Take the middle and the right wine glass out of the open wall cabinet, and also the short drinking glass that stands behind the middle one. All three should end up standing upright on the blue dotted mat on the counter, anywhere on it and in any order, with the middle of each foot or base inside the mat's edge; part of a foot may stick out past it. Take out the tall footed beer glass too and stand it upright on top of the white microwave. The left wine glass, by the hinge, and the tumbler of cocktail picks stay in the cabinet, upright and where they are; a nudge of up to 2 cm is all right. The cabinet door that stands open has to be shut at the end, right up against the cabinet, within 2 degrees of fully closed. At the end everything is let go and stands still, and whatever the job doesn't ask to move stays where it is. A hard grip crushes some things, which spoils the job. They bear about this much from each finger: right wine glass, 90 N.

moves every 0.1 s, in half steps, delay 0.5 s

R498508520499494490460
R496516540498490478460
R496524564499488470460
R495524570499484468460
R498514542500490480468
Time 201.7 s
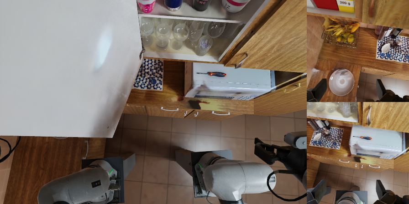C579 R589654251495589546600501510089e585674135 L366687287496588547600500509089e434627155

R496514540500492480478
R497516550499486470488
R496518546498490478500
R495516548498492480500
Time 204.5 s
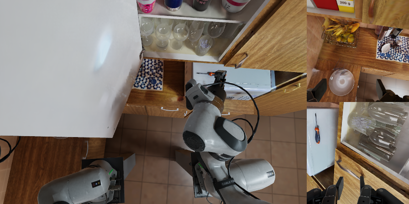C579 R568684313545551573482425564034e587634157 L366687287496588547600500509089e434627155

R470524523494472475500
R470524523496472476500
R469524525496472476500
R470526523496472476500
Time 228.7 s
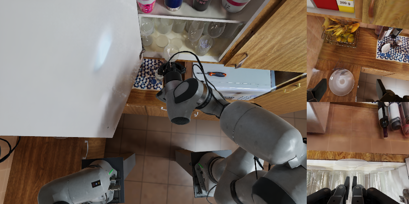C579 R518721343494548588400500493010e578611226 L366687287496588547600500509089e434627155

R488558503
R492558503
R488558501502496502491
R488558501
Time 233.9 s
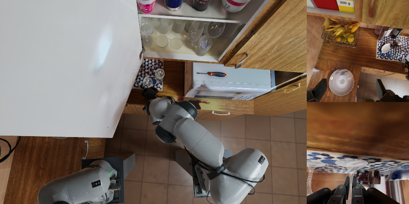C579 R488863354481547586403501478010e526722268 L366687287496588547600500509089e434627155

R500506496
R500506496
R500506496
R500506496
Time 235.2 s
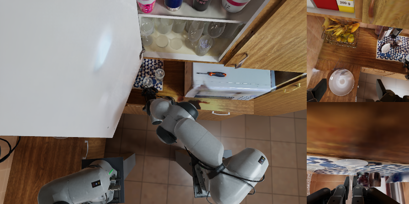C579 R488865354481547586403501478015e527724268 L366687287496588547600500509089e434627155

R523440412502500502509
R530416439
R531396467
R531384493
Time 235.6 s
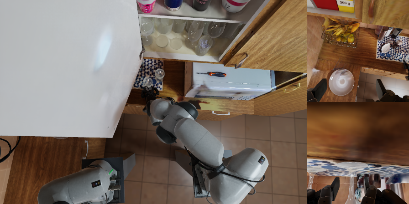C579 R489865351481548586402501478053e526721268 L366687287496588547600500509089e434627155

R531386495
R527390495
R527390495502502500500
R526388497
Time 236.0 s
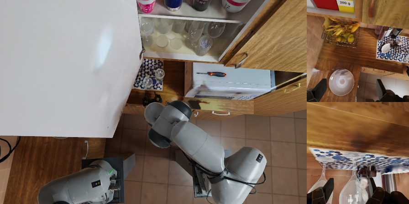C579 R493852336481547586402501478067e517704265 L366687287496588547600500509089e434627155

R529388495
R529390495
R529390495
R526390497500502502500
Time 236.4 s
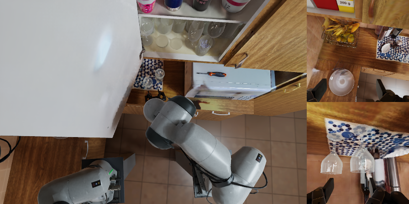C579 R499829336481547586402501479067e516681265 L366687287496588547600500509089e434627155

R529390495
R525390494
R525392494500502500500
R520390496500506500500
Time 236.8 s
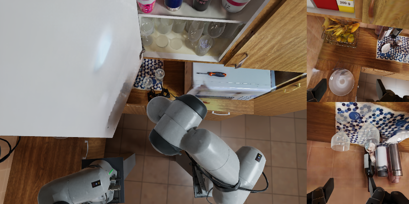C579 R504807336482546587402501480067e521659260 L366687287496588547600500509089e434627155

R516390496500508500500
R513390495500508500500
R515392495500510500500
R513392495498512500500
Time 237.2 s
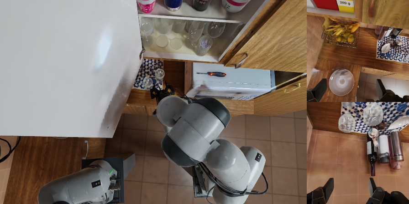C579 R509784336483546587402501481067e531639253 L366687287496588547600500509089e434627155

R508392497498514500500
R506392499498514500500
R506394501500514498500
R506404523500512500500
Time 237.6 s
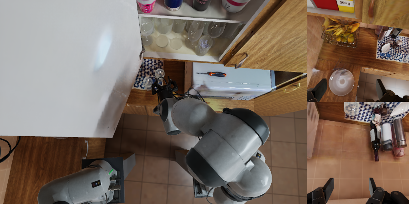C579 R511761336488545588401500486067e547623243 L366687287496588547600500509089e434627155

R508414547498512500500
R506454567498508500500
R501482568
R502502566
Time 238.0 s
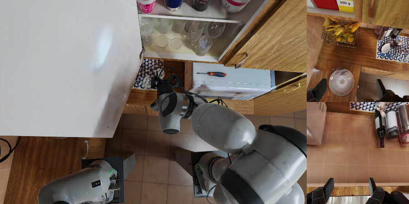C579 R512737337496545589400500495067e563614233 L366687287496588547600500509089e434627155

R500500540
R501498536
R503504536
R501504548
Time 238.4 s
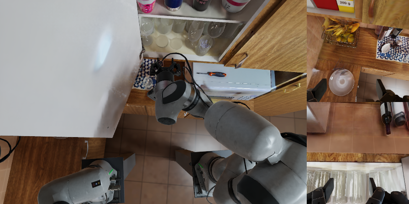C579 R513722348502545589400501502067e570612229 L366687287496588547600500509089e434627155

R498506538
R502504524
R502502518
R502502516
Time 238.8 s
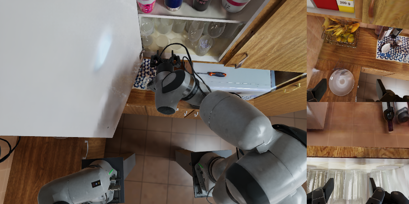C579 R513722359503545589400501503067e565614235 L366687287496588547600500509089e434627155

R501502514
R503504514
R501502514
R501502512
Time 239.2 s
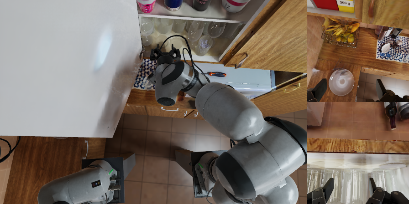C579 R513722365502545589400501502067e561616239 L366687287496588547600500509089e434627155

R501502510
R502502504
hold
hold
